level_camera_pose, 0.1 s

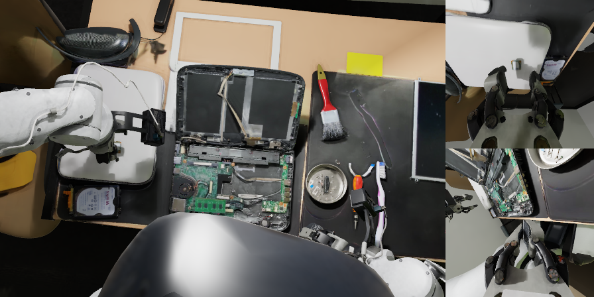R 167 946 22, -62 67 41, 56 74 -37, 0. L -231 927 204, 0 100 0, 0 0 -100, 44. Camera 1024, 0 98 21, 100 0 0
R542737255438567541556574463000 L442732301500600500500500400044

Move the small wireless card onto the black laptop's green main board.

L441734301500600500501500400045
